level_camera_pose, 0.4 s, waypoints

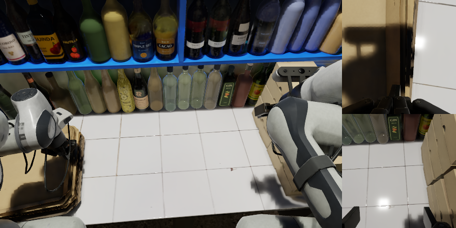R 320 566 464, -2 89 46, 100 1 2, 87. L -420 824 464, 0 100 0, 97 0 23, 1. Camera 962, 0 77 64, 100 0 0
R580642366498589546600501502087 L395706366500600500597500523001

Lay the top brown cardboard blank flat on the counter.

L395706366500600500597500524019
